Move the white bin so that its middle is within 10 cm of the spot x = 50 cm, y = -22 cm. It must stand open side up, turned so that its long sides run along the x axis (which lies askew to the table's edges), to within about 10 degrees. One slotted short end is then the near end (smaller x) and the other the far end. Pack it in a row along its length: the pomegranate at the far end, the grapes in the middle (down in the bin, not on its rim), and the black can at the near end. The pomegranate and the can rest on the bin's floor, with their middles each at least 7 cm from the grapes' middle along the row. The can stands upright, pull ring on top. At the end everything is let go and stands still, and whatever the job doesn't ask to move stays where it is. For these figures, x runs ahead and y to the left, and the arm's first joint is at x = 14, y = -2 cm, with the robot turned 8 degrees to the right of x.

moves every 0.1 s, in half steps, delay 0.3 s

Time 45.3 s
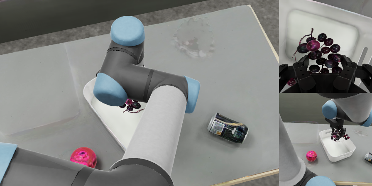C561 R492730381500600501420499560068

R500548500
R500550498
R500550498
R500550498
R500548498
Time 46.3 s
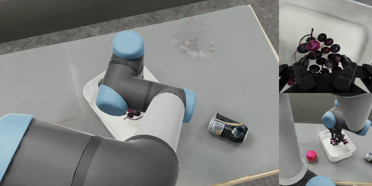C561 R492742381500600501420499560068

R502528500
R502526500
R500524498
R500522498
R500522498
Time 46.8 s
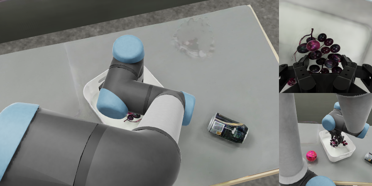C561 R492747381500600501420499560068

R500520498
R500518498
R500516498
R500514498
R500512498
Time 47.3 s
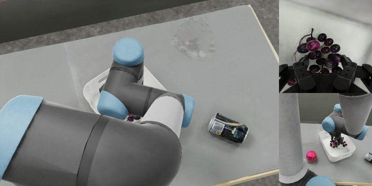C561 R492749381500600501420499560068

R500512498
R500512500
R502512500
R502512500
R500512498
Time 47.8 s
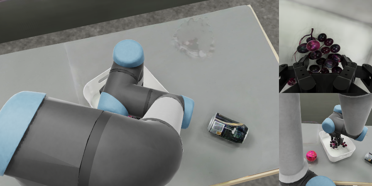C561 R492751381500600501420499560068

R500512498
R500512498
R500512498
R500512498
R500510498
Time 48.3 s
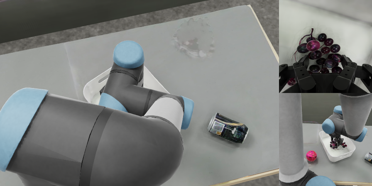C561 R492752381500600501420499560068

R500510498
R500508498
R500506498
R500504498
hold
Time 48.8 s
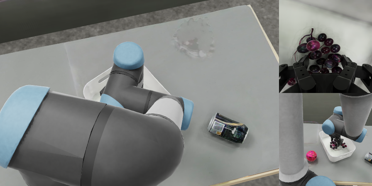C561 R492753381500600501420499560068

hold
R502502500498502500517
R502502500498502500517
R502500500500502500517
R502500502500500500517
R502498502500500500514
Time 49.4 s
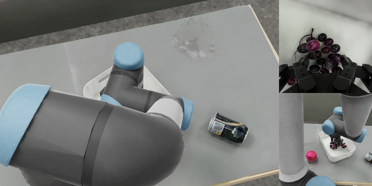C561 R492754380500600500420500560068

hold
hold
hold
hold
hold
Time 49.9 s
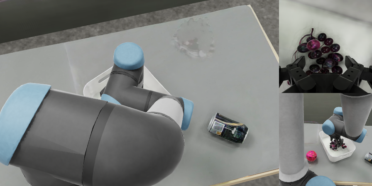C561 R492754380500600500420500560084

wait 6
R498478500500504500500
R498456500500508500500
R493426493500518500500
R490404488500526500500
R480396475500538500500
R470394461500548500500
R466414458500546498500
R466434456502540498500
R468452460502534498500
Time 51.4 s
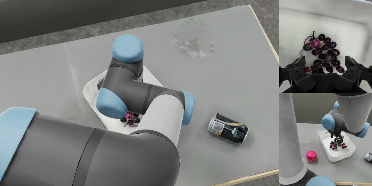C561 R491743379500600500427500568084

R470464461500528500500
R470472461500526500500
R475482468500520500500
R475486466500520500500
R473490465500520500500
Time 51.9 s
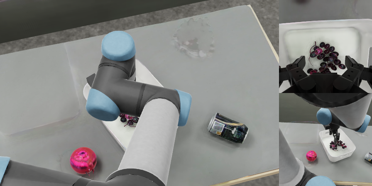C561 R486733373500600500443500582084

R472492461500522500500
R470492459498522500500
R468492457498524500500
R473494463498520500500
R474496461500520500500
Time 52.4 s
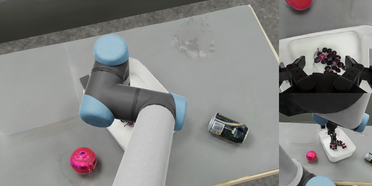C561 R483730369501600501452500588084

R474498461500520500500
R472500459500520502500
R470500457500522502500
R468500457498522502500
R472500461498520500500
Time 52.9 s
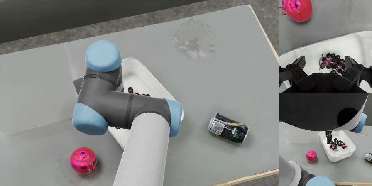C561 R479729363501600501463500593084

R472502461498520500500
R472502461498520500500
R470502459500520500500
R468502457500522500500
R469502455500522500500
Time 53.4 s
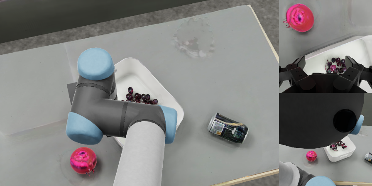C561 R475729358500600500473500596084

R474502461500520500500
R474502461498520500500
R472502461498520500500
R470502459498522500500
R470502457500522500500
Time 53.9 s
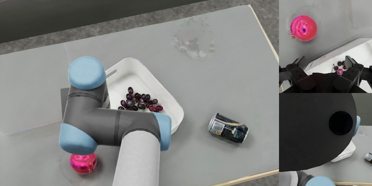C561 R471728352501600500484500599084

R470502457500522500500
R474502461500520500500
R476504462500518500500
R477504464498518500500
R477504466498516500500
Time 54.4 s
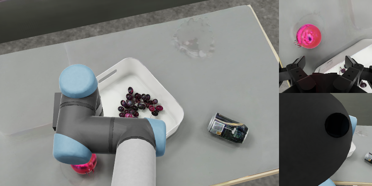C561 R467728347501600500495500600084

R479504468498516500500
R480502471498514500500
R482502473500514500500
R484502473500512500500
R486504475500510500500
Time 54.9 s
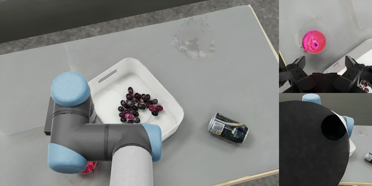C561 R464728343501600500504500600084

R487504478500510500500
R489504482498506500500
R490504484498506500500
R490504484498506500500
R492504485498506500500
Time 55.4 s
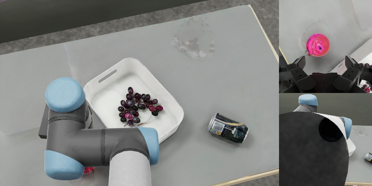C561 R462728340501600500510500600084

R492504485500506500500
R492504485
R492504487500504500500
R492502487500504500500
R494502487
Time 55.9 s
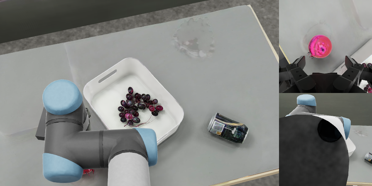C561 R461728338501600500512500599084

R494502487498504502500
R494504487
R494504489498504500500
R494504489498504500500
R494504489500506500500
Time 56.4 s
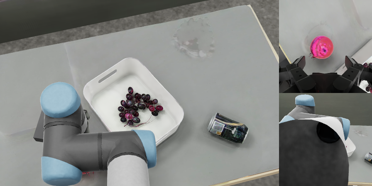C561 R460728337501600500514500599084

R494504489
R494504489
R494504489
R495504491
R497504491
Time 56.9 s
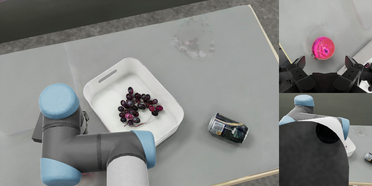C561 R459728336501600500517500599084

R497504493
R497504493
R499504496
R498502498
hold
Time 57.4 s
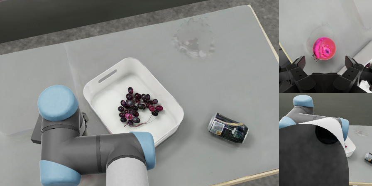C561 R459728335501600500518500598084

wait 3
R500512500
R500524500
R500536500
R500542500
R500546500
R500548500
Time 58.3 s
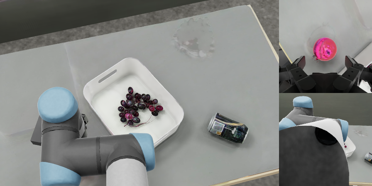C561 R458730335500600500518500598084

R500548498
R500548498
R500546498
R500544498
R500538498
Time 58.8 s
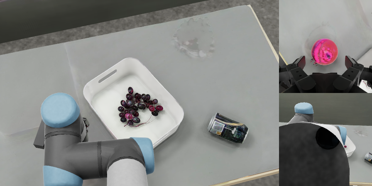C561 R458737335500600500518500598084

R500534498
R500532500
R500530500
R500528500
R500526498
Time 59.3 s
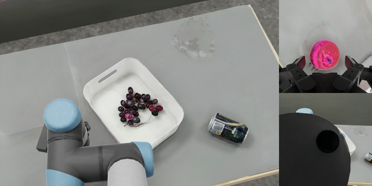C561 R458742335500600500518500598084

R500524498
R500522498
R500520498
R500518500
R500516500
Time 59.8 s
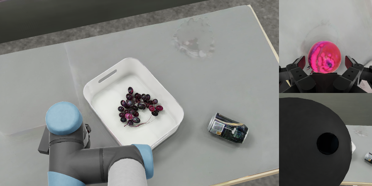C561 R458746335500600500518500598084

R500514500
R500512500
R500510498
R500510498
R500510498
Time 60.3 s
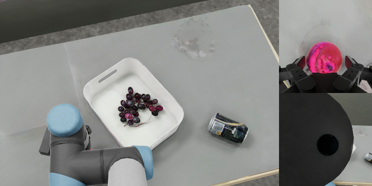C561 R458749335500600500518500598084

R500510498
R500510500
R500510500
R500510500
R500510498
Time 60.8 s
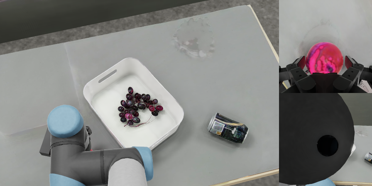C561 R458750335500600500518500598084

R500510498
R500510498
R500510498
R500508500
R500506500
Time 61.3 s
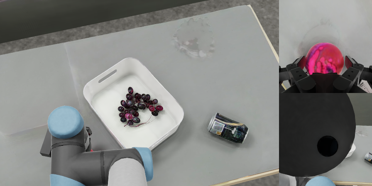C561 R458751335500600500518500598084

hold
hold
hold
hold
hold
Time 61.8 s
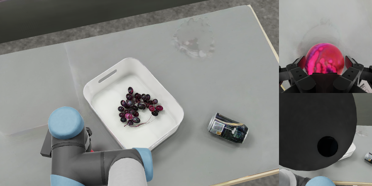C561 R458752335500600500518500598084

hold
R500500500500502500460
R500498500500502500460
R500498500500502500460
hold
R500498500500500500460
R500500500500500500460
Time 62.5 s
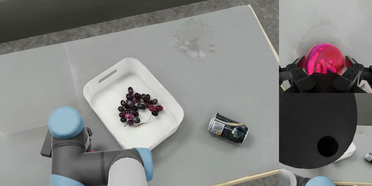C561 R458752335500600500518500598080

R500500500500500500460
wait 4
R501474504500502500490
R501448506500506500490
R505410519500514500490
R509382530500520500490
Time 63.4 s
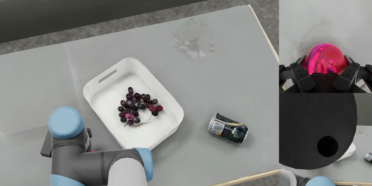C561 R458752335500600500519500598075

R518366555500526500490
R526362577500530500490
R526388577500526500460
R525416571500522500460
R521444562500518500460
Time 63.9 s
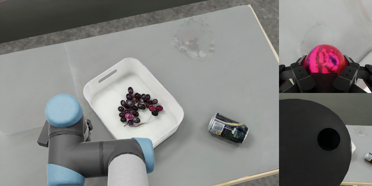C561 R459740338500600499525501597074

R518462553502514500490
R516472551500512500490
R517478549500512500490
R517480549500512500490
R514484541500510500490
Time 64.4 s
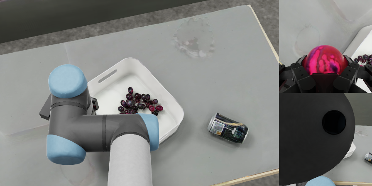C561 R462727348500600499536501593074

R514486541500508500490
R515490543500508500490
R515492545500508500490
R517494547500510500490
R517494549500510500490
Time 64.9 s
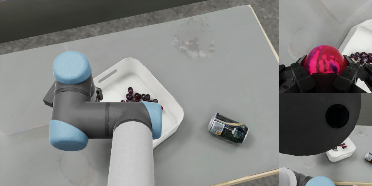C561 R464725354500600499541501591074

R518494551500510500490
R518494551500510500490
R517494547500510500490
R517496547500510500490
R517496549500510500490
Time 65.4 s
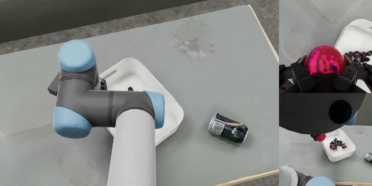C561 R466724361500600499545501589074

R517498549502510500490
R516498551502510500490
R518498551502510500490
R518498553500510500490
R518498553500510500490
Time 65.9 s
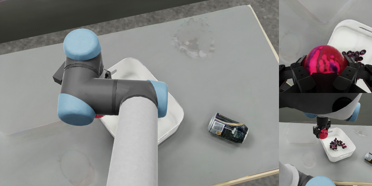C561 R469723367500600499549501587074

R517498549500510500490
R517500549500510500490
R517502547500510500490
R517504547500510500490
R517504547500508500490
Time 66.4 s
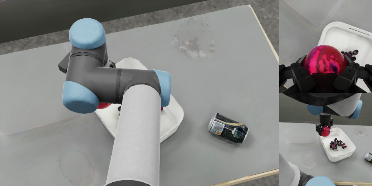C561 R471723374500600499553501585074

R515504545500508500490
R515504543500508500490
R514504539500508500490
R512504536502508500490
R511502532502506500490
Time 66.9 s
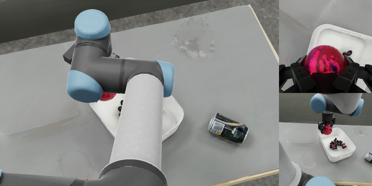C561 R473724380500600499557501582074

R510502526
R508502524500504500490
R509504522
R509504522500504500490
R509504522
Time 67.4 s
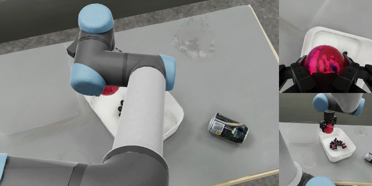C561 R474724385500600499559501581074

R509504520500504500490
R507504517
R507504517500504500490
R508504515
R506504515
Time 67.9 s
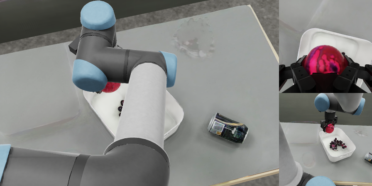C561 R475725388500600499560501580074

R506502513500504498490
R506502513
R506502513
R506502513
R504502513
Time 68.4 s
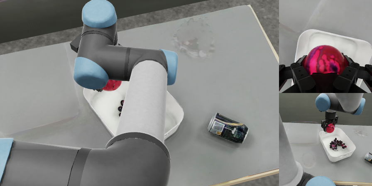C561 R476725389500600499562501579074

R504502513500502500490
R504502513
R504502513
R504502511
R504502511502504500490
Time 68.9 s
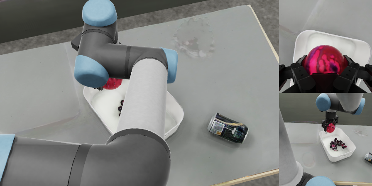C561 R476726390501600499562500578074

R505502509
R505502509
R503502507
R503502505
R504502503
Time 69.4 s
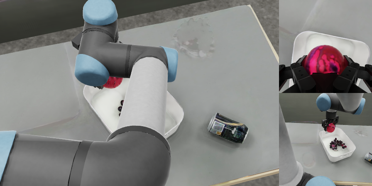C561 R476726392501600499563500578074

R504502503
R504502503
hold
hold
hold
hold
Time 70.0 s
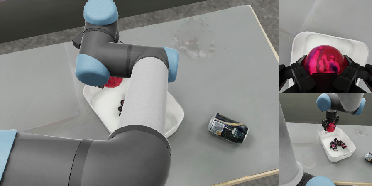C561 R477726392501600500564500577074

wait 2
R498510500
R498522500
R498534500
R498544498
R498544498
R499548496
R497550495
R497552493
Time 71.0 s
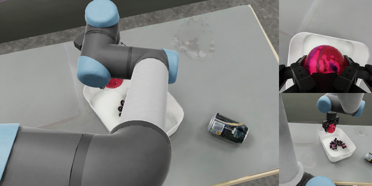C561 R477730393501600500564499577074

R497552493
R497550493
R497548493
R497544493
R497538493
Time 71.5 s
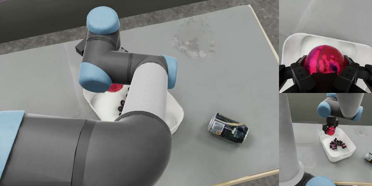C561 R477737393501600500564499577074

R497534493
R497532493
R497530493
R497530493
R497528493
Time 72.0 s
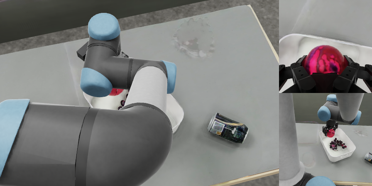C561 R477742393501600500564499577074

R497526493
R497524493
R497522491
R497520491
R497518491
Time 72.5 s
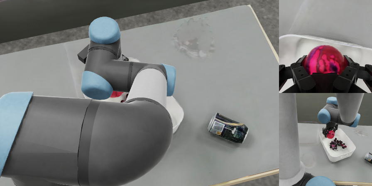C561 R477745393501600500564499577074

R497516493
R497516493
R497512493
R497512493
R497512493
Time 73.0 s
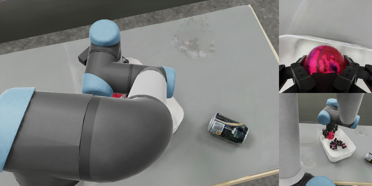C561 R477748393501600500564499577074

R497512493
R497512491
R497512491
R497512491
R497514493
